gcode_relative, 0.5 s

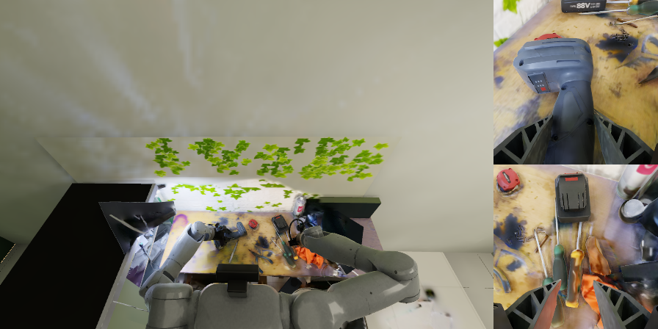R 375 -264 155, 37 11 -92, 31 -95 1, 30. L 440 97 43, 26 -66 -70, -93 -38 1, 39. Camera -103 -43 1277, 67 4 -74, 3 -100 -3

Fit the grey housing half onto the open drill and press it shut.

T1 G91 G1 X19.6 Y38.9 Z-63.1 A-6.1 B20.1 C3.2 S29.8
T2 G91 G1 X-26.2 Y-12.7 Z4.4 A-0.3 B-0.4 C1.8 S20.0
